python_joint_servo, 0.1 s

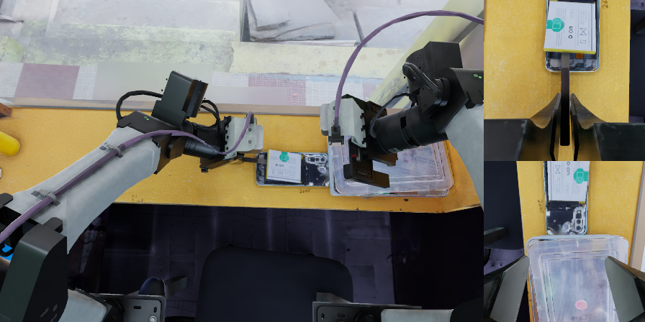R joints -1 99 80 -73 -35 -91, 308 -189 125, -1 57 -82, 100 0 -1, 86. L joints -23 104 62 -21 46 55, 315 10 54, 1 -78 -62, -100 -2 1, 10. Camera 130 -2 703, 27 1 -96, 3 -100 0
right.servo_j([-0.020, 1.721, 1.404, -1.275, -0.603, -1.590])
right.gripper.move(0.086)
left.servo_j([-0.393, 1.819, 1.083, -0.374, 0.801, 0.952])
left.gripper.move(0.010)

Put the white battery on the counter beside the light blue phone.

right.servo_j([0.017, 1.718, 1.379, -1.227, -0.612, -1.546])
right.gripper.move(0.087)
left.servo_j([-0.343, 1.846, 0.954, -0.158, 0.964, 0.932])
left.gripper.move(0.000)
